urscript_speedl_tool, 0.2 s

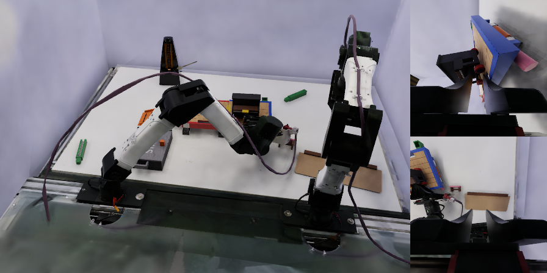R 404 638 912, 16 82 55, 96 1 -29, 33. L 156 789 1059, 10 17 98, -1 99 -17, 26. Camera 863, 0 63 77, 100 0 0

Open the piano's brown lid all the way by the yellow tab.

speedl(in_tool([0.000, 0.000, 0.000, 0.00, 0.00, 0.00]), a=5) # right
rq_move(160) # right
speedl(in_tool([0.002, -0.064, -0.020, 0.00, 0.00, 0.00]), a=5) # left
rq_move(182) # left
